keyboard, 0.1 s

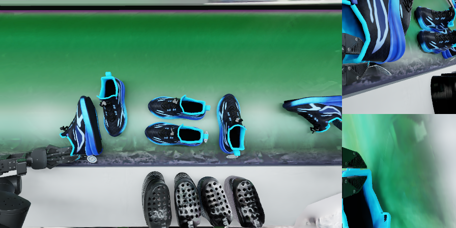R 726 812 73, 2 79 61, -97 -13 20, 15. L -394 811 -63, 85 51 10, 3 15 -99, 16. Camera 850, 0 99 13, 100 0 0

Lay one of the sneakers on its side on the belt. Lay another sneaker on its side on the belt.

R> z29 L> d1 s1 z27
